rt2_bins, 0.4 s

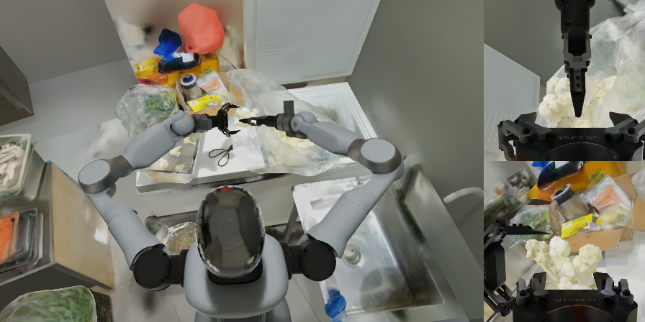R 665 -77 228, 52 75 -42, 54 -67 -52, 67. L 656 -55 246, 42 -80 -42, -67 4 -74, 102. Camera -195 -17 1185, 55 -2 -83, -7 -100 -2

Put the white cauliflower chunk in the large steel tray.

0 128 128 128 128 128 128 190 137 111 119 129 128 127 99
